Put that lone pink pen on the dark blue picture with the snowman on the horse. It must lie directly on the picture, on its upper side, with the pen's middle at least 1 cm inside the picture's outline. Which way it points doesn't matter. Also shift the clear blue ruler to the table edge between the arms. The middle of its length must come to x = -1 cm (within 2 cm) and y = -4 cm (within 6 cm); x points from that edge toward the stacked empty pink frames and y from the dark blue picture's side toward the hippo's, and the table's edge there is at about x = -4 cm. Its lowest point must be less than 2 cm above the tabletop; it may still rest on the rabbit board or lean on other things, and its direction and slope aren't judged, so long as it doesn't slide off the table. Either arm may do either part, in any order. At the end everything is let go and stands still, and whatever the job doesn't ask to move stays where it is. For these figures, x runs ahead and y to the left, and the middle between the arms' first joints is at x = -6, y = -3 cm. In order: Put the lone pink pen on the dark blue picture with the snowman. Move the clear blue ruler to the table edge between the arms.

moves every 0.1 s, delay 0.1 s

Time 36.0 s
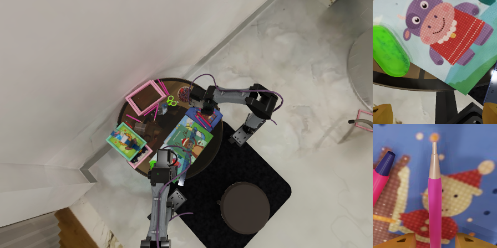C577 R531793333502600498524501597022 L479767250498600507599503487057

R501491502 L548530506494508499500
R500485503 L542525504495504499500
R502472504 L530518502496499499500
R503459505 L523513500497497499500
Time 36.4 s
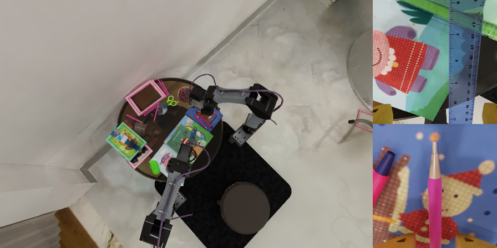C577 R531793333502600498524501597022 L494777253498600502596503472057

R509442511 L513507498498496499500
R516432517 L508503497498497499500
R525437518 L503502496497497499500
R531447516 L502502495497498499500
